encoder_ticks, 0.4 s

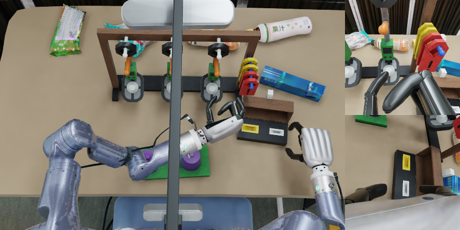R joints -34 -102 64 -101 -157 24 27, 322 -326 131, 40 54 -74, 90 -9 42, 50, tips -13 87 137, -25 123 153, -27 73 96, -43 81 86, -57 79 69. L joints -78 -108 -9 -77 74 59 118, 413 -141 199, 87 -12 -47, -10 -99 7, 52, tips 23 80 131, 44 122 147, 37 72 86, 53 78 76, 67 77 62. Camera -72 0 1278, 38 0 -93, 1 -100 0
1656,886,2773,901,266,2318,2358,50,-13,87,137,-25,123,153,-27,73,96,-43,81,86,-57,79,69,1165,818,1944,1167,2886,2715,3387,52,23,80,131,44,122,147,37,72,86,53,78,76,67,77,62

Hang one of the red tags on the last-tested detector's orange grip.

1656,886,2773,901,266,2318,2358,54,-13,87,136,-25,122,153,-27,73,96,-43,81,86,-57,79,69,1063,817,1852,1141,2680,2610,3511,58,23,81,131,44,122,147,37,72,86,53,78,76,67,77,62
